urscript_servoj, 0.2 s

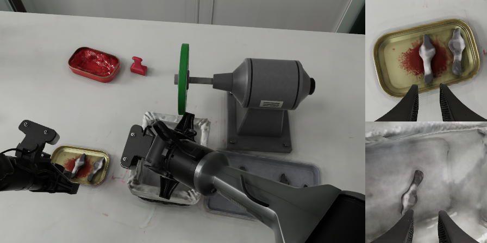R joints 54 113 -78 -29 48 -7, 318 2 78, 43 -1 -90, 88 -20 43, 23. L joints -4 81 -25 -43 18 50, 262 246 53, 40 -19 -90, -29 -95 7, 21. Camera 1 -38 724, 53 6 -85, 10 -99 0
servoj([0.9473, 1.9728, -1.3574, -0.4976, 0.8349, -0.1288]) # right
rq_move(195) # right
servoj([-0.0766, 1.4189, -0.4374, -0.7445, 0.3062, 0.8677]) # left
rq_move(201) # left

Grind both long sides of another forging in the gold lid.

rq_move(194) # right
servoj([-0.0802, 1.4192, -0.4416, -0.7357, 0.3014, 0.8571]) # left
rq_move(200) # left
